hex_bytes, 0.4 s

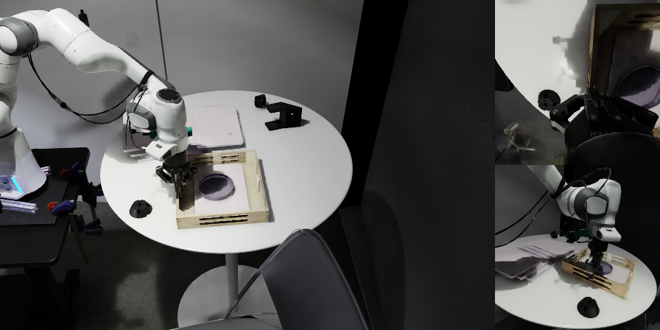R -226 966 1027, -2 100 -1, 99 2 13, 15. Camera 1006, 0 65 76, 100 0 0

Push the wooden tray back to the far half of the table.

8429EC7F28017F3807FF0
